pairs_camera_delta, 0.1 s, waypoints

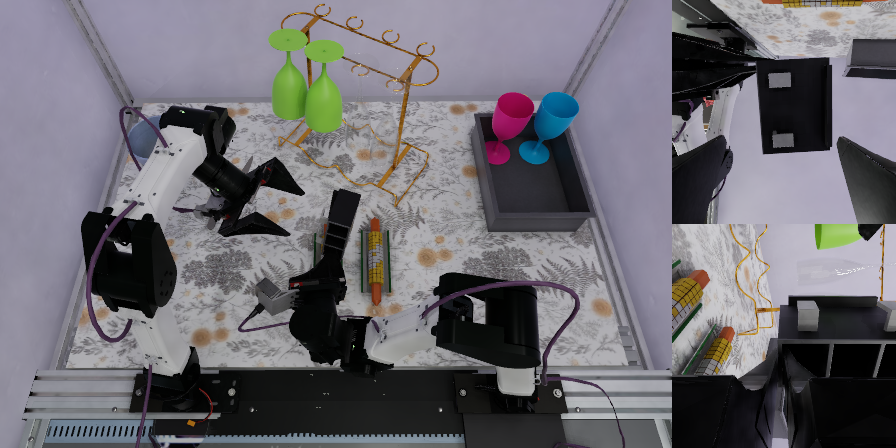R -11 59 892, -17 -81 57, 13 -59 -80, 3. L -86 -21 855, 68 55 49, 25 -80 55, 90. Camera 945, -1 -50 -86

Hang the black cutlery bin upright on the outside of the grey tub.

R: position x=+35 y=+2 z=+4 rotation rx=-3.3 ry=-0.4 rz=+3.3 grip=-3 | L: position x=-3 y=+2 z=+6 rotation rx=-1.1 ry=-0.5 rz=-0.2 grip=+1
